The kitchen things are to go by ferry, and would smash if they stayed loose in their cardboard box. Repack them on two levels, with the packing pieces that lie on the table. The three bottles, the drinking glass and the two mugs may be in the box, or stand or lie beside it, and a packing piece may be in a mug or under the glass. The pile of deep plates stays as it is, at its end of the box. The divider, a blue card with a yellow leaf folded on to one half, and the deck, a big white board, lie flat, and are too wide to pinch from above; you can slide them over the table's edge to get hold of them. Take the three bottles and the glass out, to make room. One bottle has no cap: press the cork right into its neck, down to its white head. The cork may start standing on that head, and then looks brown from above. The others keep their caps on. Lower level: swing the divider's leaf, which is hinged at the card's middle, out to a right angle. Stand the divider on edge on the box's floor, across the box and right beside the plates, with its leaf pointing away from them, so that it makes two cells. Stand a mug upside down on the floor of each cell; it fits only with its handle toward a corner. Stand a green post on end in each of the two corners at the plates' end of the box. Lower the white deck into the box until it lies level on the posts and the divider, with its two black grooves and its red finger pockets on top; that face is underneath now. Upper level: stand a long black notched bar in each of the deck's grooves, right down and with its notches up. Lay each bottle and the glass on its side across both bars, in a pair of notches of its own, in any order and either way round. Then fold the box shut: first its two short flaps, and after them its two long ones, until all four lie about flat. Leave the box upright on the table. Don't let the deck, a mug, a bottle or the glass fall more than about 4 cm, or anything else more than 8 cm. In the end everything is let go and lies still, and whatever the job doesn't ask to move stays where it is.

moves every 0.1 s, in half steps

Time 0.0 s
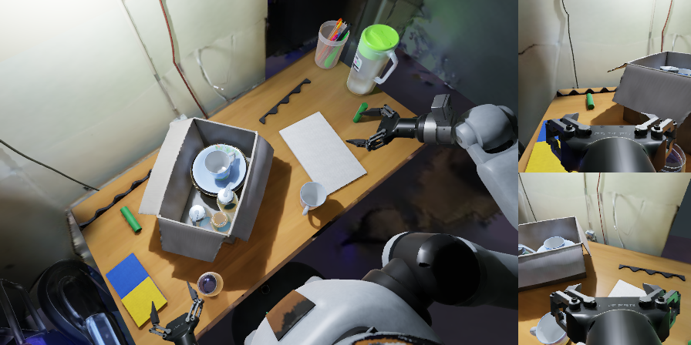C567 R562670356428558538547500588102e653633246 L437705247451526583586500551102e518648113

R474506486498486503468
R448514469495472504468
R457516475496478502477e510466537
R457516475496478502494e509460541
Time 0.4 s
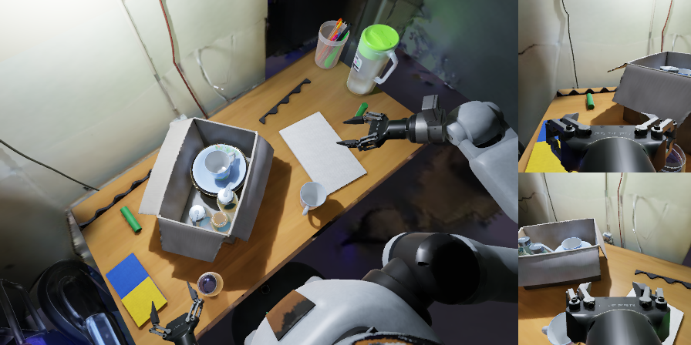C567 R554671351422557526533502594071e654630252 L437705247451526583586500551102e518648113

R449520468494472501500
R457514475496476502500
R457514475497476501500
R448516469497470498500
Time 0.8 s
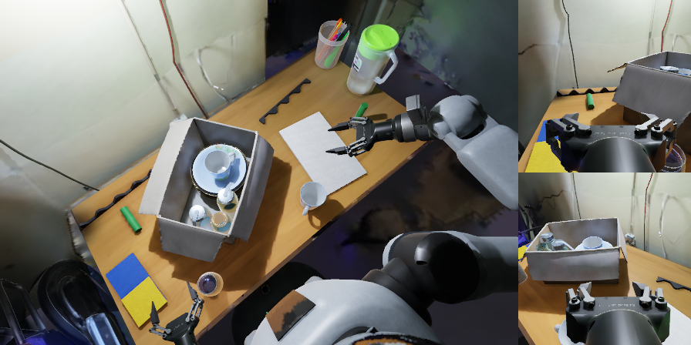C567 R544674345418556509514505599071e654627262 L437705247451526583586500551102e518648113

R459512479497476498500
R460510481499476494500
R451512473502468489500
R441508469504464486500
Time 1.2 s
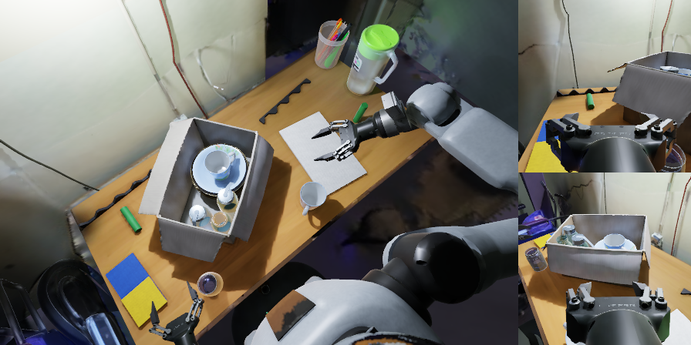C567 R534676339421561492493505600071e652624277 L437705247451526583586500551102e518648113

R443506473504466486500
R445506472507466485500
R446508470510466485500
R444506469511466483500
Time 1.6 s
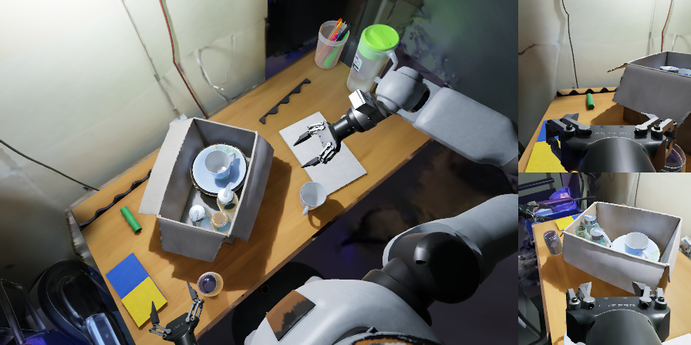C567 R523678333432570478470501595071e646621296 L437705247451526583586500551102e518648113

R442506468511466483500
R439506466512466484500
R439508466514468483500
R437508465514474483500
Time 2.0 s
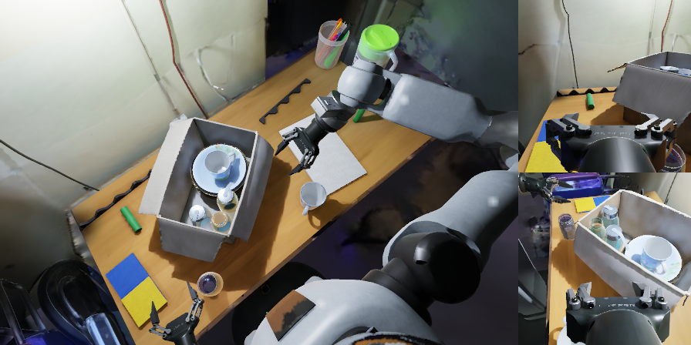C567 R512681327448580471449499586071e634617314 L437705247451526583586500551102e518648113

R434508465514480483500
R441508469511484486500
R441508469510490485500
R439512473511498483500
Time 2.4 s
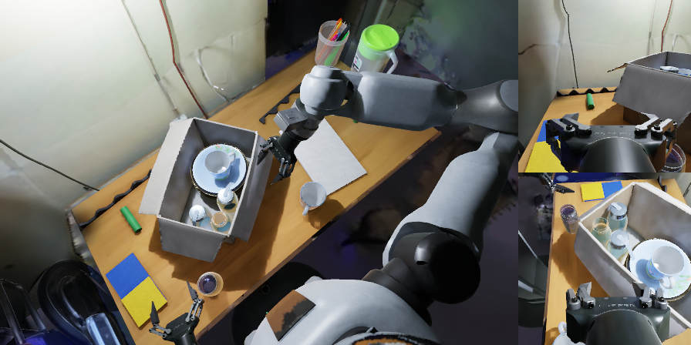C567 R500683321461588473443500582071e618611328 L437705247451526583586500551102e518648113

R434512470511498483500
R459506479506498490500
R467512493511506486500e416362508
R450518485510514485500
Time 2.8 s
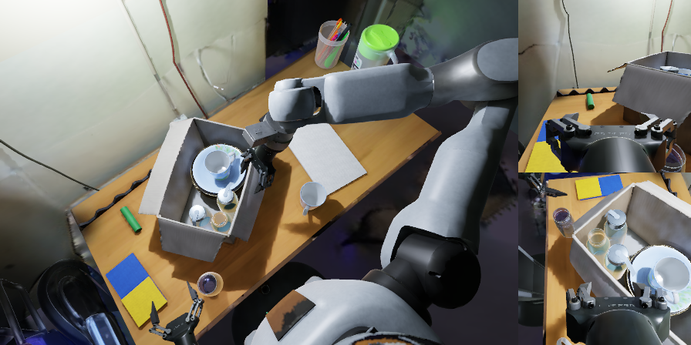C567 R488686315468592478446501584071e601593334 L437705247451526583586500551102e518648113

R454518487513512480500
R473514494509508487500e407410486
R475510498509506489500
R472510496506508490500
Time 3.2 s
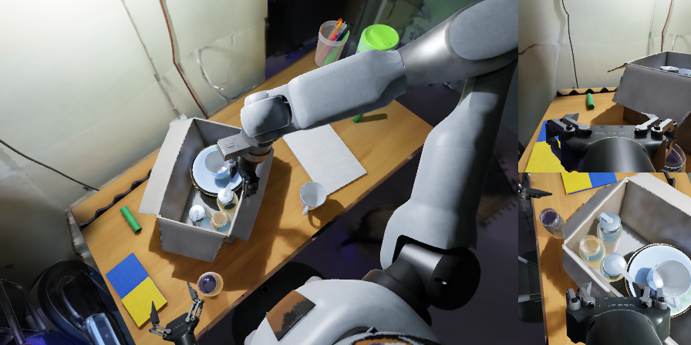C567 R481688312475596485452502588071e581574332 L437705247451526583586500551102e518648113

R471508493505504492500
R478506498506504494500e440458478
R482504498505506496500e448458474
R486502500505504496500
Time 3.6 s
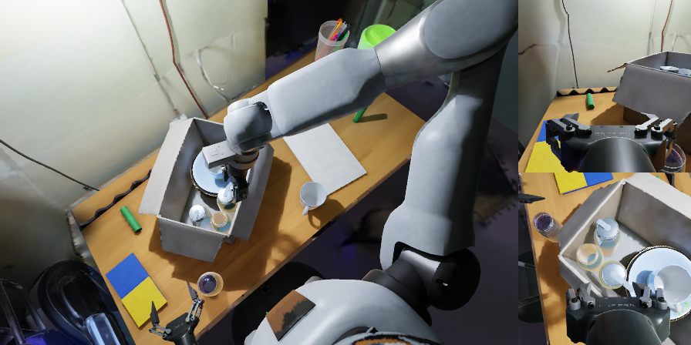C567 R477690311479597488455501590071e569566328 L437705247451526583586500551102e518648113

R489504502503502495500
R491502499e461468475
R490504496501502498500e458460466
R493502503505504496500
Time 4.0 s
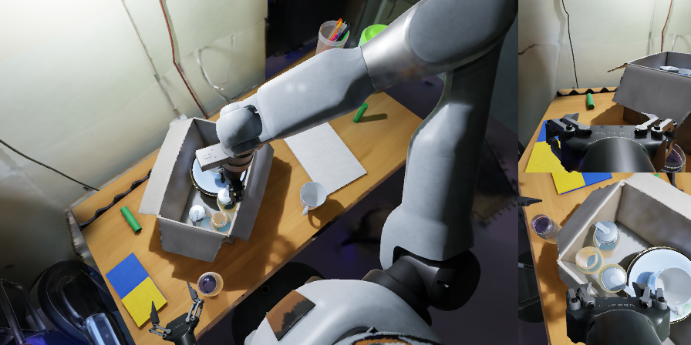C567 R475691310481598489457502590071e562561324 L437705247451526583586500551102e518648113

R491502504505504496500
R492500502e467470470
R496500500e475472472
R500498507
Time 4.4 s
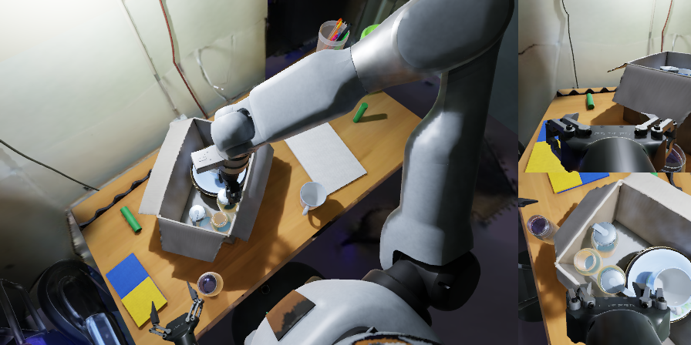C567 R474691310482598491458501591071e557557320 L437705247451526583586500551102e518648113

hold
hold
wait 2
R497514501
R494526498
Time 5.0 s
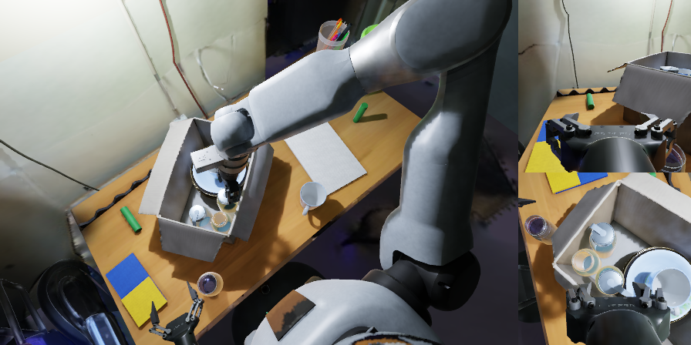C567 R473692310482598491458500591071e555557320 L437705247451526583586500551102e518648113

R498524496e466490483
R501522498e466484476
R503520507
R502520504
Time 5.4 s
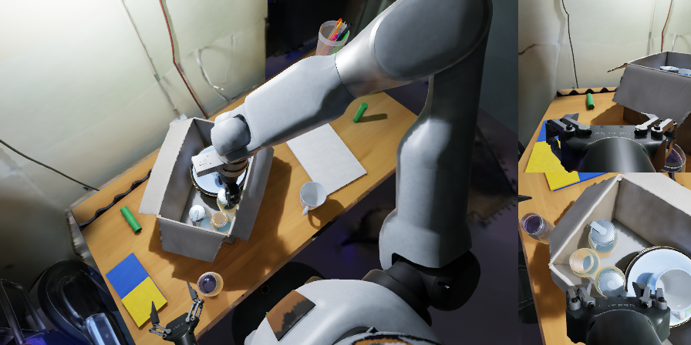C567 R473696310482598491458500591071e550556318 L437705247451526583586500551102e518648113

R501518498
R501516498e484500495
R501514498e485498493
R503514502
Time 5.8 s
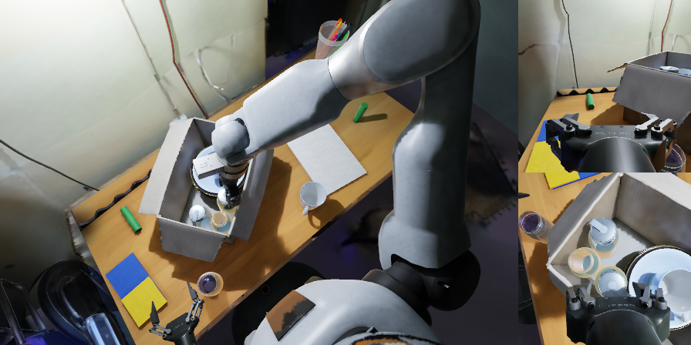C567 R473699310482598491458501591071e548557317 L437705247451526583586500551102e518648113

R502512501
R503514499
R501510498
R501506498
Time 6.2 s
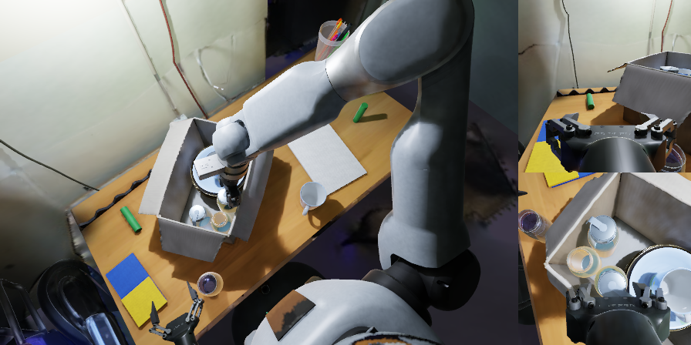C567 R473700310482598491458501591071e547558318 L437705247451526583586500551102e518648113

hold
hold
R500502500499498502460
R500502500499498502460
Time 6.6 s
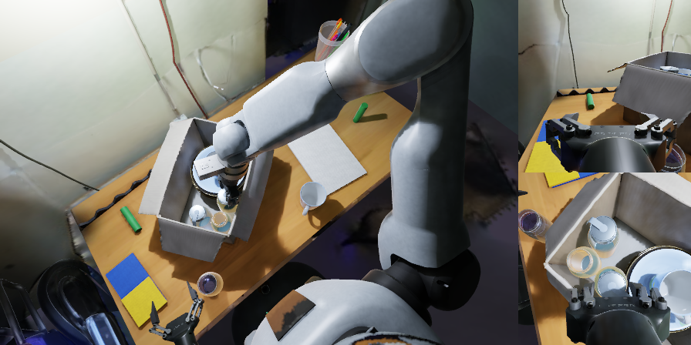C567 R473700310481598491457500590053e547558318 L437705247451526583586500551102e518648113

R503502499498500499460
R503502499500502500460
R503502499500502500460
R503502499501500498460
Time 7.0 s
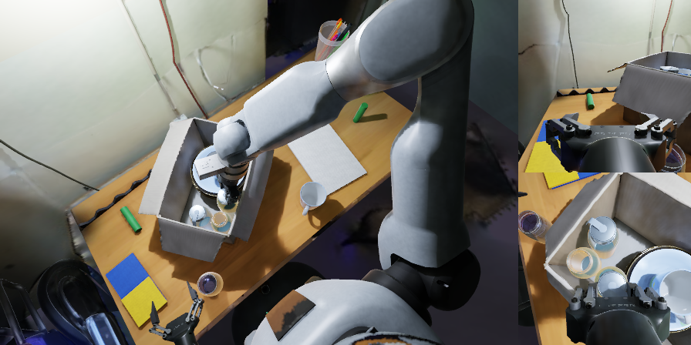C567 R473700310481598491458501591046e547558318 L437705247451526583586500551102e518648113

hold
hold
R504502500
R504502500
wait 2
R502454501
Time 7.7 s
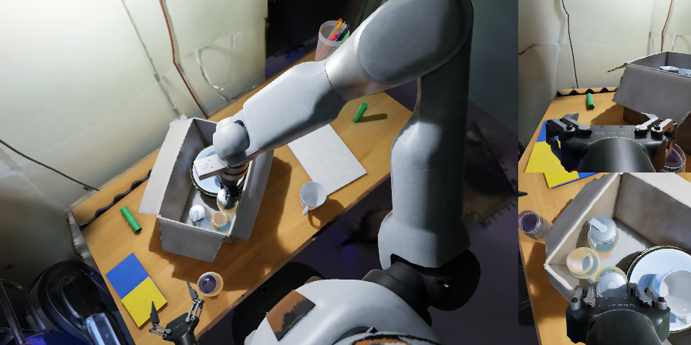C567 R473699310482598491458501591046e548557317 L437705247451526583586500551102e518648113

R502406501
R493376503
R492376502
R491378504
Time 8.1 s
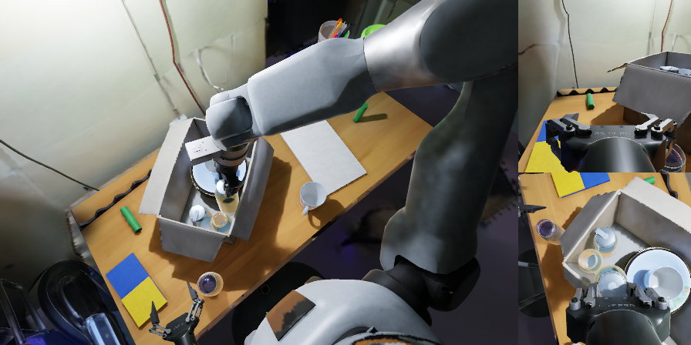C567 R475678309484598490458502591046e557547308 L437705247451526583586500551102e518648113

R488376504e537446427
R488376504e530448420
R489376510
R492384531501504506490
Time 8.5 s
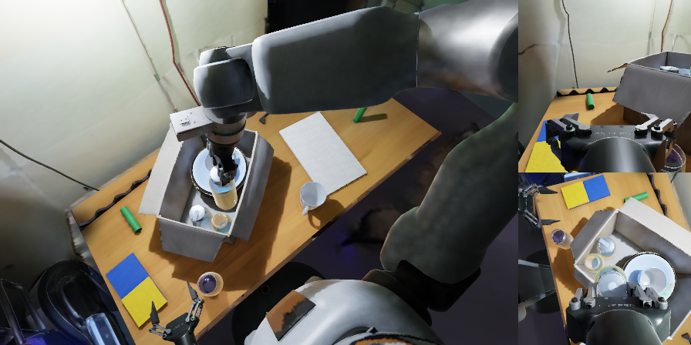C567 R474654310483598490458503591046e564539296 L437705247451526583586500551102e518648113

R489390547500506507490
R491410577497512508490e507488474
R491424596496516510490e494494484
R494454598501518510490
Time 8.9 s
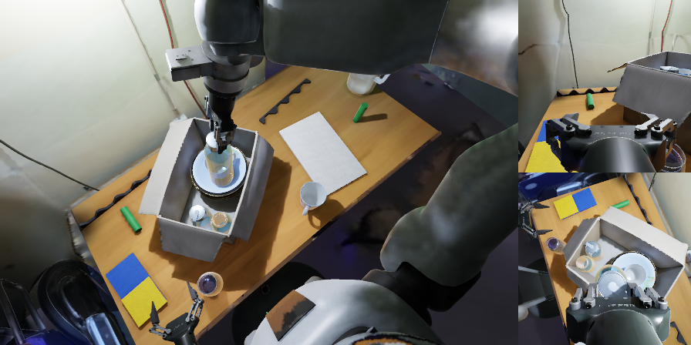C567 R474639325478597489466503594046e565537293 L437705247451526583586500551102e518648113

R491476584504518509490
R496490573502516508490
R496492547501510506490e490498496
R495506544505512508490e493496493
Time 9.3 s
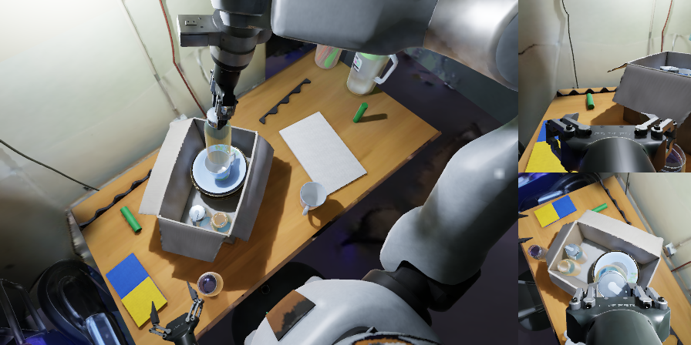C567 R473637338473596493476500597046e565538296 L437705247451526583586500551102e518648113

R493520555509518508490
R498526565508520510490
R500520538503512507490
R501518539506510502490e484500499
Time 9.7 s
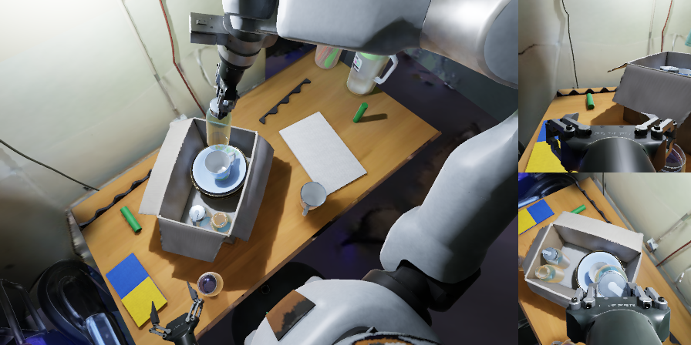C567 R472642349469595502488494599046e565539297 L437705247451526583586500551102e518648113

R495516556510510499490e469502499
R498522570513512499490
R497512546507508500490
R498498544506500490490
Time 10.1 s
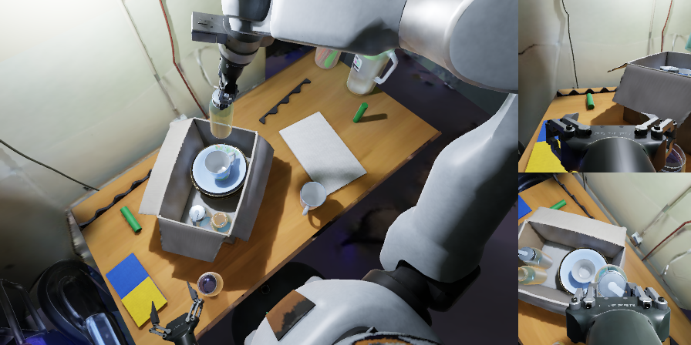C567 R473646359472596510493488599046e559541299 L437705247451526583586500551102e518648113

R498488563510496480490
R495486568512496481490
R493500567507498485490
R495516568501500487490
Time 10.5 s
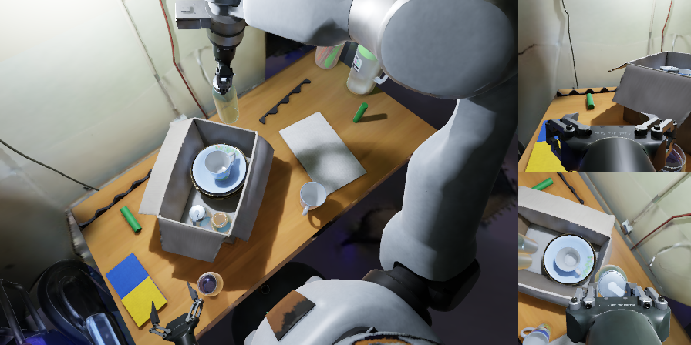C567 R473647372485598514489485598046e547545302 L437705247451526583586500551102e518648113

R496526569501500487490
R494538558500502493490
R492546550497504501490
R495554544494506501490e490548553
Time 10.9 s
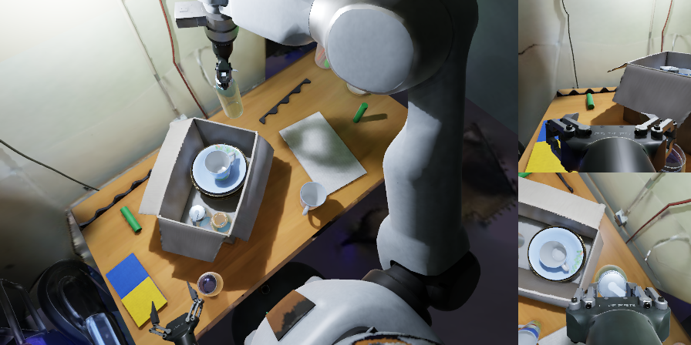C567 R473656383491599513491486599046e539553310 L437705247451526583586500551102e518648113

R498534532
R494536525495504504490
R491546530495506508490
R496562536493508507490
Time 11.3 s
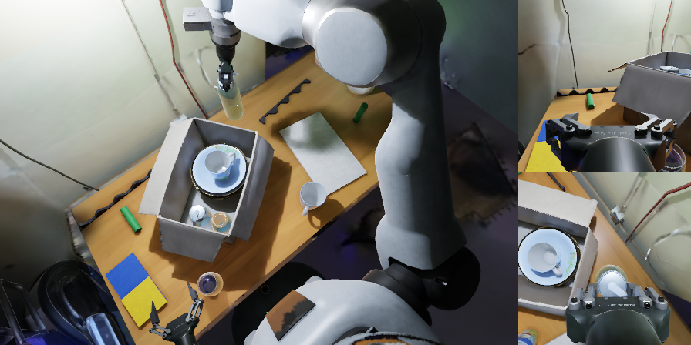C567 R473666389489599509495490599046e538561318 L437705247451526583586500551102e518648113

R498540522495504504490
R493536522496504507490
R491546530495508508490
R497564534493508507490
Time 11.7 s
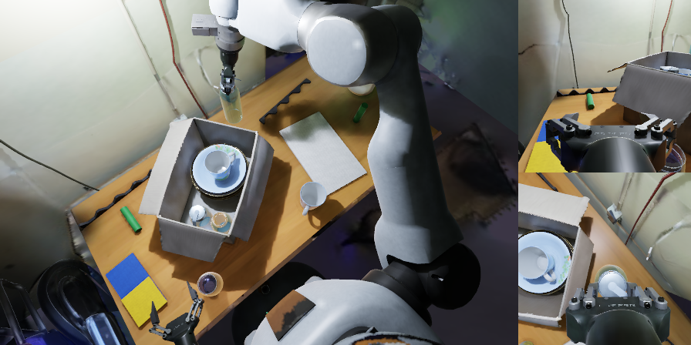C567 R472676393486599506500494600046e537570324 L437705247451526583586500551102e518648113

R497542524497506505490
R494538525496506507490
R491546530495506508490
R498560532495508508490
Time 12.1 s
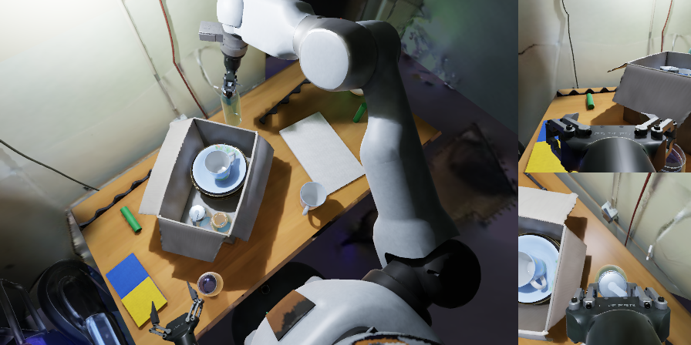C567 R472687398483598503505498600046e536579329 L437705247451526583586500551102e518648113

R498540522496506507490
R495528516
R491526511
R496530507498502503490
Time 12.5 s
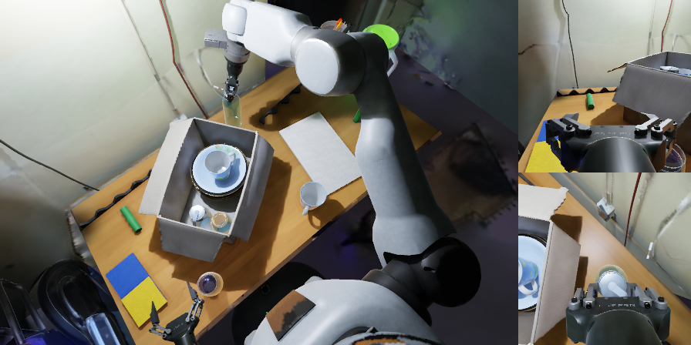C567 R472695401481598501507500600046e535586332 L437705247451526583586500551102e518648113

R497524505
R497516508
R493510507
R494508506
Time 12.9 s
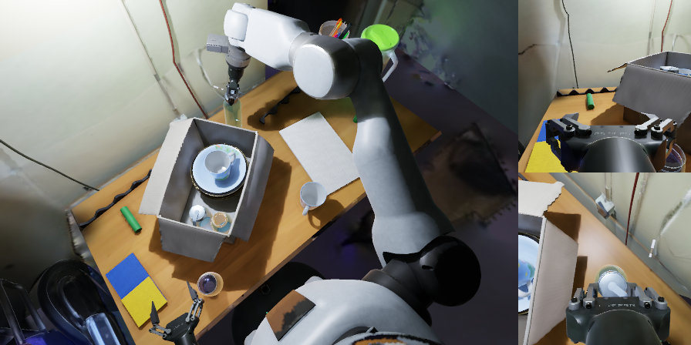C567 R472700401481598501508501600046e535589333 L437705247451526583586500551102e518648113

R494506506
R495504504
R495504504
R495504504500500504490
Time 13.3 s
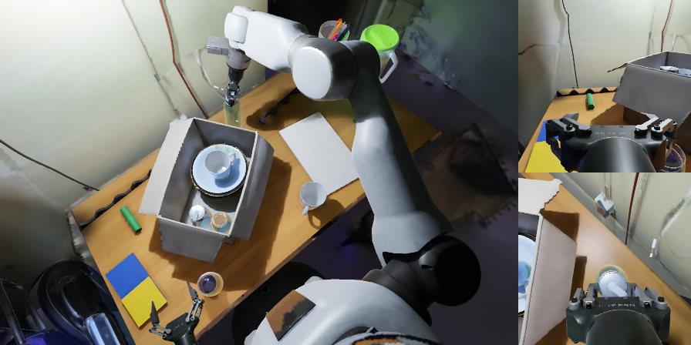C567 R472702402480598501508501600046e535591334 L437705247451526583586500551102e518648113

R495502504
R498500503
R496500502
hold
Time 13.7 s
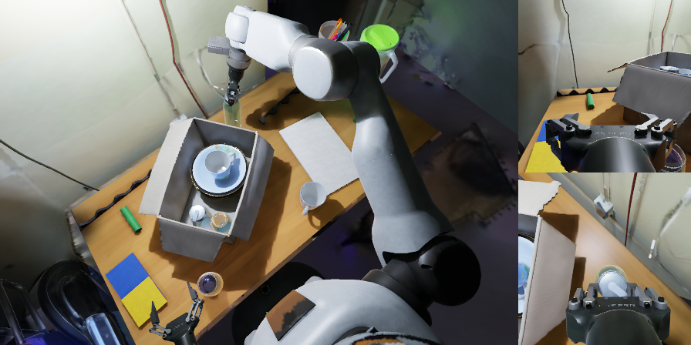C567 R472702402480598501508501600046e535591334 L437705247451526583586500551102e518648113

hold
hold
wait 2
R498500499500500500520
R500500500500500500520
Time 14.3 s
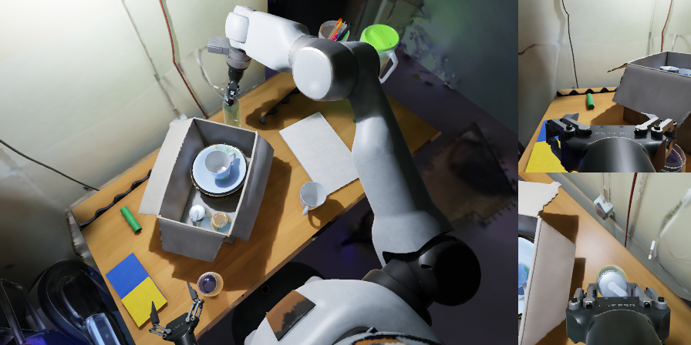C567 R471702402479598501508501600053e535592334 L437705247451526583586500551102e518648113

R500500500500500500517
R500500500500500500505
hold
hold
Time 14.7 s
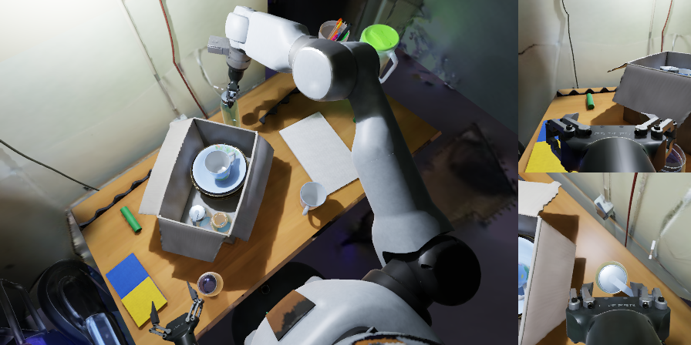C567 R471702402479598501508501600064e535591334 L437705247451526583586500551102e518648113

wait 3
R508460498
R517422499
R513434506
R506476506
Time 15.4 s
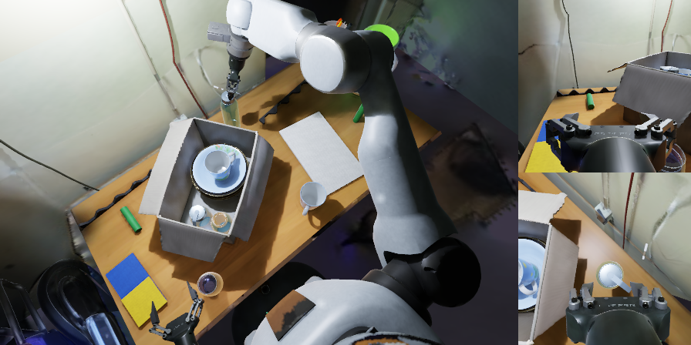C567 R472691402478598501508501600064e537585333 L437705247451526583586500551102e518648113

R507504497
R506502499
R504502500
R504502500
R504502500
R504502500
R504500500
R504500500
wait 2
R497496472498494499507
R490494441497486498507
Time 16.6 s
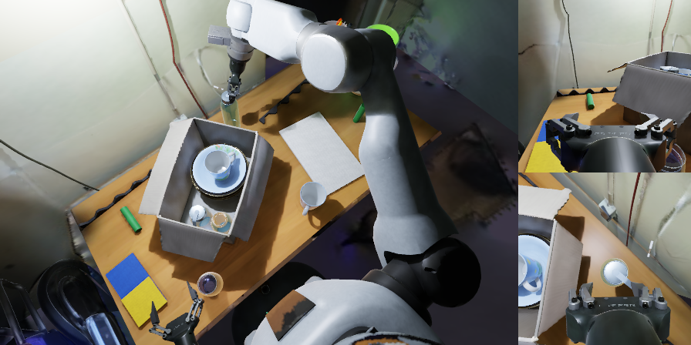C567 R473692398480598499506502600067e538583332 L437705247451526583586500551102e518648113

R484488428495480497505
R486490448497486498500
R486490448497488498500
R485490438497484498500
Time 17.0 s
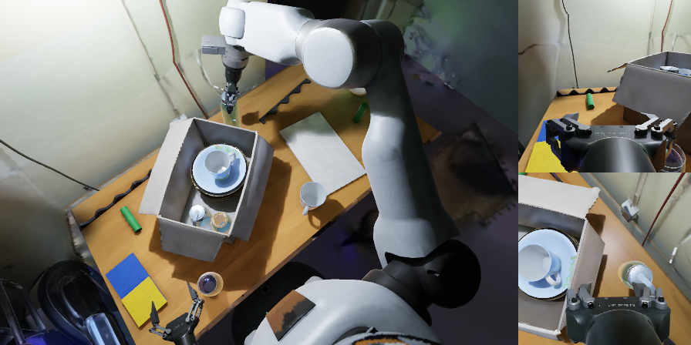C567 R471691387482598494495505600070e537577329 L437705247451526583586500551102e518648113

R481488426494480498500
R486490448496486500500
R487492449497486501500
R485492438497484501500
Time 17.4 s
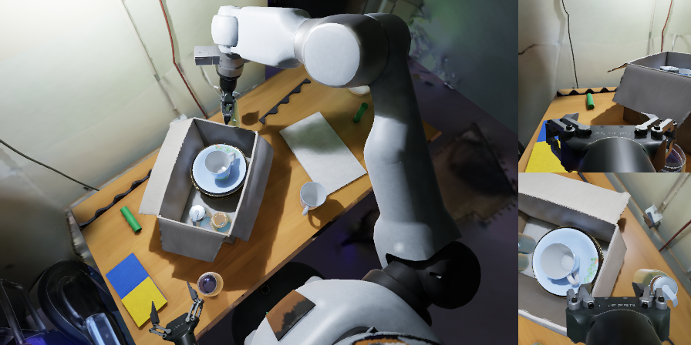C567 R469689375484598490484508598070e537573326 L437705247451526583586500551102e518648113

R481490426496482500500
R487492449498488499500e512488496
R487494449499488502500e519488500
R484494435497486505500
